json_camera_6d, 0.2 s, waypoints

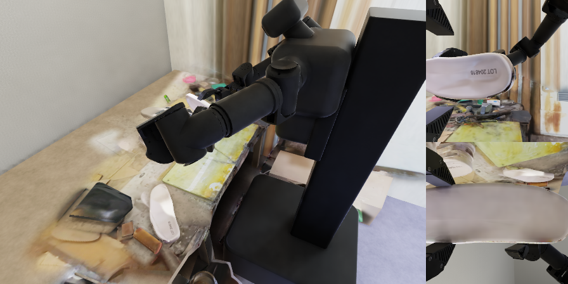R -63 -156 1119, -75 48 -45, -8 -74 -67, 84. L -27 -107 1035, 39 -59 71, 1 77 63, 108. Camera 806, 0 -78 -63
{"right": {"position": [-0.063, -0.156, 1.119], "rotation": [0.655, 0.465, -0.595, -0.077, -0.742, -0.666], "gripper": 0.084}, "left": {"position": [-0.027, -0.107, 1.035], "rotation": [0.921, 0.240, -0.308, 0.010, 0.774, 0.633], "gripper": 0.108}}

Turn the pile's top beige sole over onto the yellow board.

{"right": {"position": [-0.051, -0.149, 1.129], "rotation": [0.625, 0.453, -0.636, -0.207, -0.690, -0.694], "gripper": 0.044}, "left": {"position": [-0.051, -0.081, 0.996], "rotation": [0.925, 0.237, -0.299, 0.005, 0.777, 0.630], "gripper": 0.108}}
